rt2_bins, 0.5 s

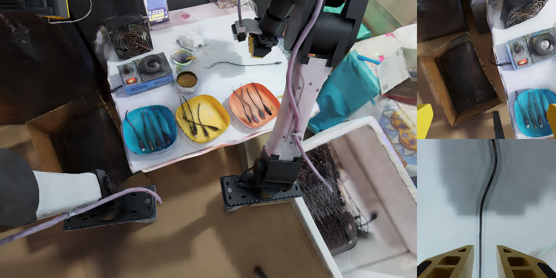R 423 -253 54, -1 21 -98, 100 1 -1, 18. L 278 236 308, 48 0 -88, 0 -100 -1, 94. Camera -80 4 552, 39 -12 -91, -14 -99 7

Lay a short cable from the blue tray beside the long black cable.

0 100 167 152 120 137 76 206 128 128 128 128 128 128 0
